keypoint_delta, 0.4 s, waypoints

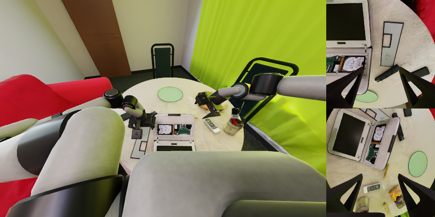R 196 356 336, -42 89 15, -28 -29 91, 89. L -111 446 283, 2 100 0, -100 2 3, 89. Base. Camera 602, -1 71 70, 100 1 0

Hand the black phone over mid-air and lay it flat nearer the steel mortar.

R457494519420441450471495477
